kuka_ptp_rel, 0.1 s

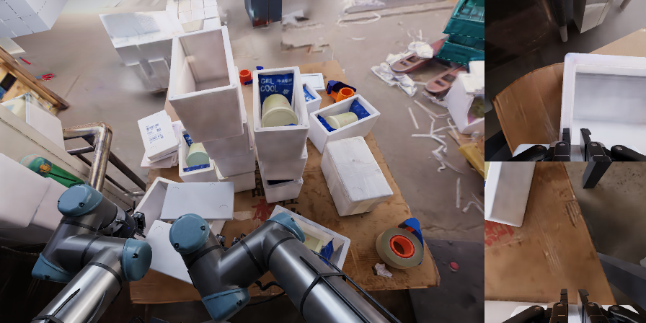R joints 138 -71 105 -123 -87 -38, 266 204 187, -5 1 -100, -100 7 5, 15. L joints 97 -106 140 -121 -88 100, 279 480 194, -4 2 -100, 100 -6 -5, 15. Camera 203 22 919, 50 23 -84, 23 -96 -12

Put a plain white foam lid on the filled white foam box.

R: PTP_REL {A1 -0.38, A2 -1.03, A3 0.20, A4 0.79, A5 -0.01, A6 -0.26}
R: GRIP(14.7)
L: PTP_REL {A1 -1.05, A2 -0.96, A3 -0.53, A4 1.53, A5 0.01, A6 -0.95}
L: GRIP(14.6)
